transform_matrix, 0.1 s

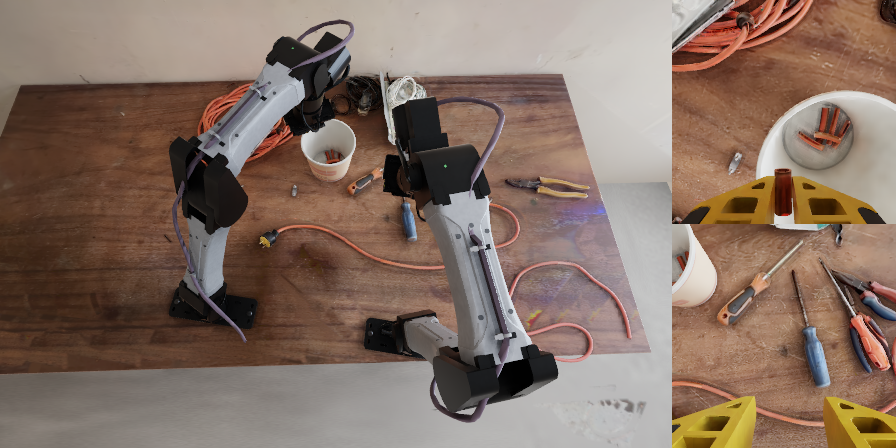R 276 -156 253, 45 -1 -89, 1 -100 1, 33. L 419 74 178, 25 16 -96, 54 -84 0, 7. Camera -46 -70 826, 35 5 -94, 16 -99 0
right matrix: 0.892 0.005 0.453 0.276 0.009 -1.000 -0.006 -0.156 0.453 0.009 -0.892 0.253; gripper: 0.033
left matrix: 0.808 0.535 0.247 0.419 0.512 -0.845 0.157 0.074 0.293 0.000 -0.956 0.178; gripper: 0.007

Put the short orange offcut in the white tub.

right matrix: 0.891 0.004 0.454 0.277 0.008 -1.000 -0.006 -0.156 0.454 0.009 -0.891 0.254; gripper: 0.034
left matrix: 0.869 0.439 0.229 0.437 0.422 -0.898 0.121 0.035 0.259 -0.008 -0.966 0.155; gripper: 0.000
